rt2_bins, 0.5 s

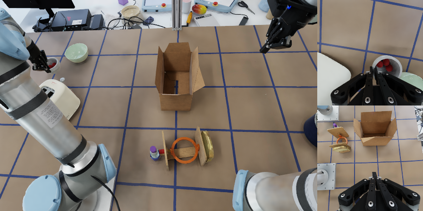R 486 -301 312, 1 26 -97, 100 -3 0, 0. L 589 673 101, 0 0 -100, 99 17 0, 8. Camera 1 -2 775, 49 10 -87, 6 -100 -8

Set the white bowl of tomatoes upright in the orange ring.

0 128 128 128 128 128 128 255 125 123 152 128 128 128 255
